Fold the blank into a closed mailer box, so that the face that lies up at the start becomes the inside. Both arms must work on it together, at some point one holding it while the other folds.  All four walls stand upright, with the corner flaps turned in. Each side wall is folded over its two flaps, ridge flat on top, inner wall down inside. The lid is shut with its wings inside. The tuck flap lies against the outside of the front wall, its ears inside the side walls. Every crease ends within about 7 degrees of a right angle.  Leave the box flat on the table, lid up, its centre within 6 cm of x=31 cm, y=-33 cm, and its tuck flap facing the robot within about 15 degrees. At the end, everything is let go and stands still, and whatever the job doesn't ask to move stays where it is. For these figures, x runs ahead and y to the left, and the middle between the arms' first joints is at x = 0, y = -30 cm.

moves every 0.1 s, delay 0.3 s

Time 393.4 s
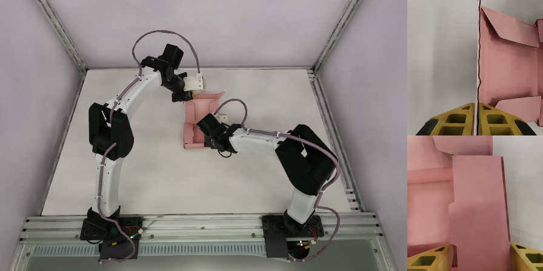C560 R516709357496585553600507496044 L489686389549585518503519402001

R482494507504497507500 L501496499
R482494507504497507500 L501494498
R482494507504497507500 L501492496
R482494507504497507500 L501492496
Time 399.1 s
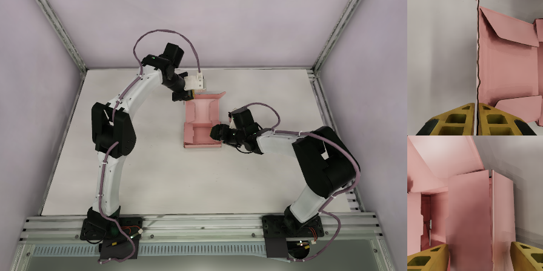C560 R515708359446572544579561499050 L490686390550585515501517401001

R496499494498498511500 L500509505
R495502491496497508500 L500513505
R495505490496497505495 L500516505497500502500
R497508489495497504495 L500520507497500502500
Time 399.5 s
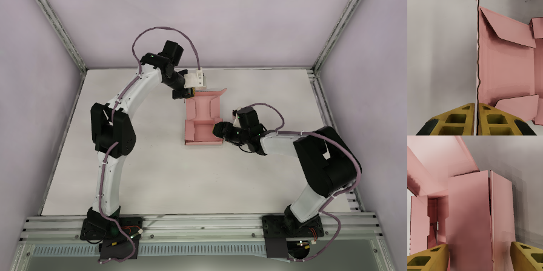C560 R517706362441565549574568499050 L490684391551584517501519402001

R496510487494496501495 L501522506497500502500
R495511487494496498495 L501522505497500502500
R495512487495497492495 L501520504497500502500
R495513487496498486495 L502520503497501502500
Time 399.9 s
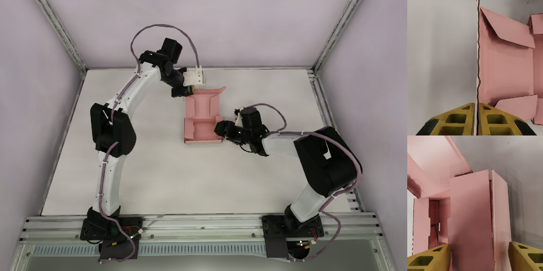C560 R517705364440562551571570499047 L489682392551584518502520402001

R495513487497498481495 L503520503
R495512489497499478495 L504519504
R496510491498499478495 L503516503
R497507492499499477495 L503510502
